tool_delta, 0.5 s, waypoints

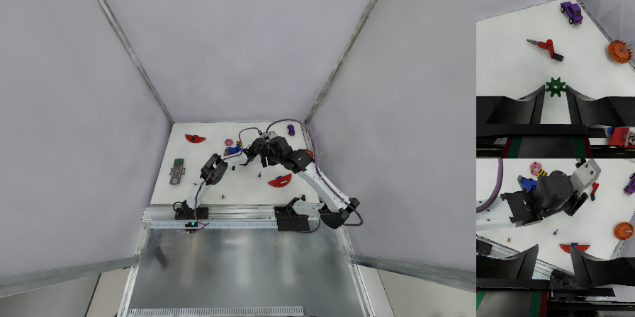R 146 693 383, -26 73 63, 93 3 36, 69. L 175 894 580, 57 44 69, 81 -18 -56, 44. Camera 970, -2 87 49, 100 2 0

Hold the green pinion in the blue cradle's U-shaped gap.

R500500500500500500499 L555487441506481452456
